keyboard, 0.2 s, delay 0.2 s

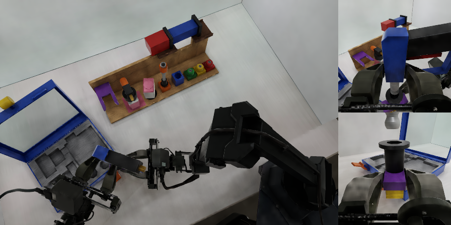R -142 674 85, -100 6 -1, -1 3 100, 30. L -152 523 82, 34 26 90, 94 1 -35, 32. Camera 763, -1 94 35, 100 1 0

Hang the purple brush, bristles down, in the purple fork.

R> a3 f1 w11 i1 e3 x30 L> x32
